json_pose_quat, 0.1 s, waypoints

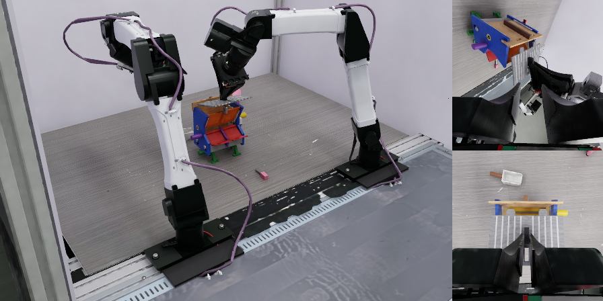R 300 2 207, 68 -3 -73, -6 -100 -1, 8. L 355 112 256, 3 -80 -60, 23 -58 78, 35. Camera -726 720 745, 71 -50 -50, -58 -82 0
{"right": {"position": [0.300, 0.002, 0.207], "rotation": [0.006, 0.930, -0.029, 0.367], "gripper": 0.008}, "left": {"position": [0.355, 0.112, 0.256], "rotation": [0.445, 0.888, 0.110, -0.037], "gripper": 0.035}}

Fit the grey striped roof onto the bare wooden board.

{"right": {"position": [0.297, 0.000, 0.206], "rotation": [0.009, 0.932, -0.028, 0.361], "gripper": 0.000}, "left": {"position": [0.356, 0.113, 0.255], "rotation": [0.441, 0.890, 0.108, -0.034]}}
